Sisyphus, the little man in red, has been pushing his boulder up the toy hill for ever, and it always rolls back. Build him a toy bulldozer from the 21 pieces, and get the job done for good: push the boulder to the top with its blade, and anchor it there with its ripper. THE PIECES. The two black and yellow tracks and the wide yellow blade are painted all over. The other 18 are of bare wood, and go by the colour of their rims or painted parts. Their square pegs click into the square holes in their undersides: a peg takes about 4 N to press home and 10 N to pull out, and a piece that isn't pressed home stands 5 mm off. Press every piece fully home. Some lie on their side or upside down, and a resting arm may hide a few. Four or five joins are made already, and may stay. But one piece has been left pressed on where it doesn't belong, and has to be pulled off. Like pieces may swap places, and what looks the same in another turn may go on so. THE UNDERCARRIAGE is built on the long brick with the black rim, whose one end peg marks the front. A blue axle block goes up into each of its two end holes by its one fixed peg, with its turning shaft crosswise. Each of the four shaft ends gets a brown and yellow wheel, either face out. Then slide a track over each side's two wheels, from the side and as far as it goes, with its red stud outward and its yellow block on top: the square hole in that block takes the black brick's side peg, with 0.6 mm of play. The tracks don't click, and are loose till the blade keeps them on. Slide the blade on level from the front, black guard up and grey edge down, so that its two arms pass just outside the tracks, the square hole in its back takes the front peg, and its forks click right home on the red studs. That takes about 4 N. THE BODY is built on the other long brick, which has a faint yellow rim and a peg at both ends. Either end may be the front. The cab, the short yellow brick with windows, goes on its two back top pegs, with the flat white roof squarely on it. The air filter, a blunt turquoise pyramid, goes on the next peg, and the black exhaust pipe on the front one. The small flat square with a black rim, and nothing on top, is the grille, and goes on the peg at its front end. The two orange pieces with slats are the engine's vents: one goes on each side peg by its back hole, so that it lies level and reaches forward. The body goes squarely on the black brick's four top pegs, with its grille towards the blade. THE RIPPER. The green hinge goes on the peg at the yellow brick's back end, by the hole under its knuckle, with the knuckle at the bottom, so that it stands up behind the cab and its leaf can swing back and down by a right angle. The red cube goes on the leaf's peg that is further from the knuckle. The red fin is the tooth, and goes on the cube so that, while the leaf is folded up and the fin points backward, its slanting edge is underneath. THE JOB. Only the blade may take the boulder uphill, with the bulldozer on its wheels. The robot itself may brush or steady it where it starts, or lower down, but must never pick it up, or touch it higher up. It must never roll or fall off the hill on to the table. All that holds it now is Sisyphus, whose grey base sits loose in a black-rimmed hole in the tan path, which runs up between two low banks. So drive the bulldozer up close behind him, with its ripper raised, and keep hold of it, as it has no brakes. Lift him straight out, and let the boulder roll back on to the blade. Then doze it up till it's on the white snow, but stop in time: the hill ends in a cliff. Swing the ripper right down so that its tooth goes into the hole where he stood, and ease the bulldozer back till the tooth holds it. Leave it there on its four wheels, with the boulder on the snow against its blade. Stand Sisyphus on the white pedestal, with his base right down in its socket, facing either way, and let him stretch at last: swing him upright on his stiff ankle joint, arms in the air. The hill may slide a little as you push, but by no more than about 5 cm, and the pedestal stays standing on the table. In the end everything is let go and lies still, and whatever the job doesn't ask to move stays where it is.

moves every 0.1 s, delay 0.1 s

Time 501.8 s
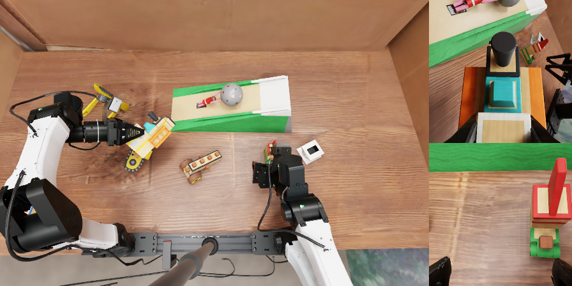C571 R539691302483575564598516507071 L445667321587546520550427454031

R524502504509507488500 L498500502
R519502507507506490500 L498500503
R515501510506505492500 L498500503
R513502510505505494500 L498500503
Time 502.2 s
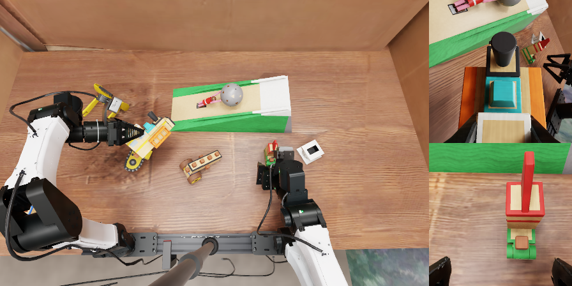C571 R543694303492572569600507505071 L445667321586546520550427454031

R512504508504505495500 L498499502
R511501507504504495500 L498499502
R509500507503504496500 L498499503
R508500508503504497500 L499499503
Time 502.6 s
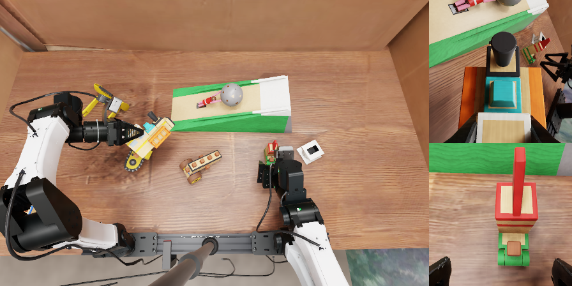C571 R545697304495571570600504504071 L445667321586546520550427454031

R508501508503504497500 L499499503
R508500506502503497500 L499498502
R507497505502503497500 L499498502
R506494505503503497500 L499498502
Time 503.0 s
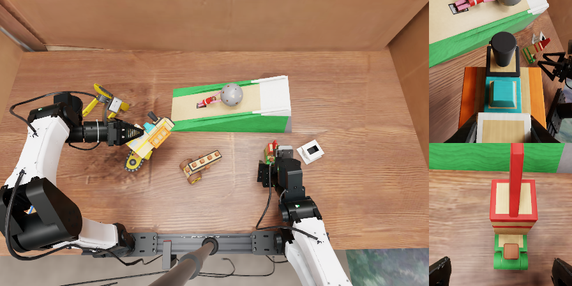C571 R546699305496572569600503503071 L445667321586546520550427454031

R505493505504503498500 L499498502
R505492506505503498500 L499498502
R505492506505503498500 L499498502
R505492505504503498500 L499498502
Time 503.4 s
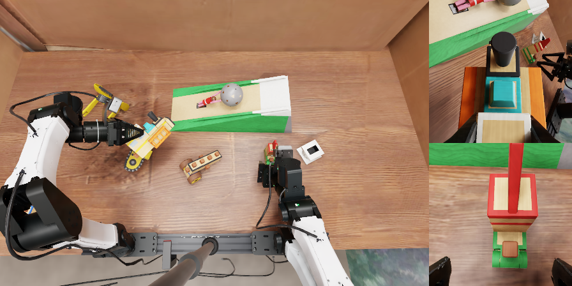C571 R546700305496573568600502503071 L445667321586546520550427454031

R505492505504503498500 L499498502
R505492505504503498500 L499498502
R505492505504503498500 L499499502
R505492505504503498500
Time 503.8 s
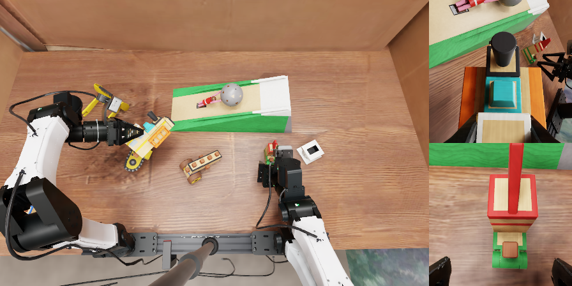C571 R546700305496573568600502503071 L444667321586547520550427453031

R505492505504503498500
R505492505504503498500
R504492505504503498500
R503493504503502499500
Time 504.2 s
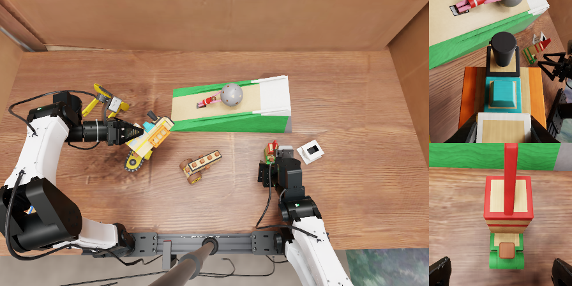C571 R547700305498573569600501502071 L444667321586547520550427453031

R502495503
R500495503
R500496503
R500496503
R499496503
R499496503
R500496503
R500496503
R499496503
R499496503
R499496503
R500498505
R500500507
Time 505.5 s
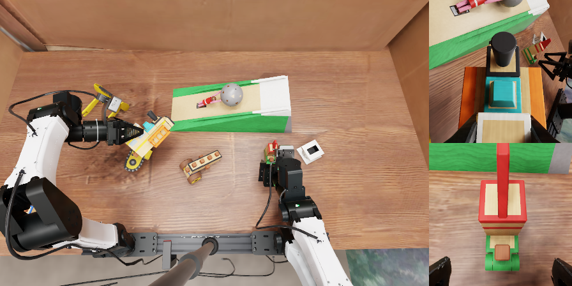C571 R547699305499571570600500501071 L444667321586547520550427453031

R499505508
R500509508
R500513510498499500500
R501516511
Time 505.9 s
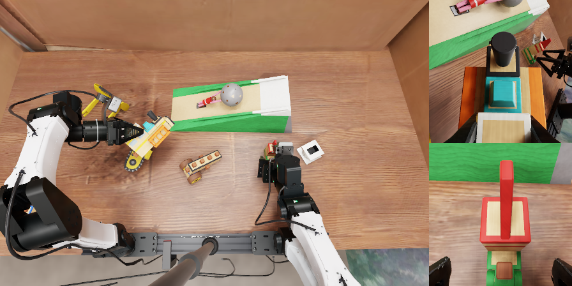C571 R547700309499570572600500501071 L444667321586547520550427453031

R500513507
R499513505498498501500
R499511507
R498512504
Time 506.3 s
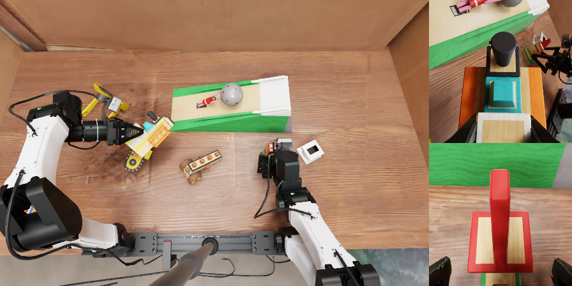C571 R548703313500570572600500500071 L444667321586547520550427453031

R498512502497498501500
R498509503
R498508504
R498506506
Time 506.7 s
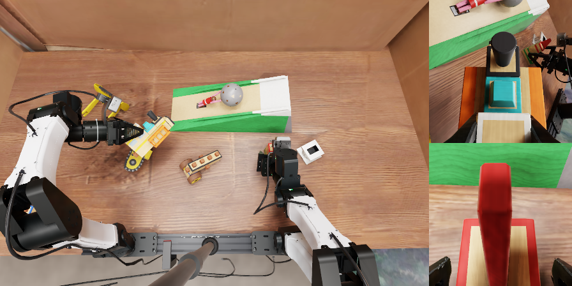C571 R548706315500571571600500501071 L444667321586547520550427453031

R498503505
R498502503
R498500502
R498500501
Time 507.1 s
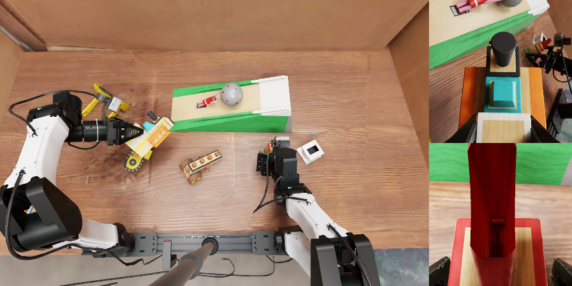C571 R548707315500571570600500501071 L444667321586547520550427453031

R498501500
R498502500
R498502500
R498502500
R498502499
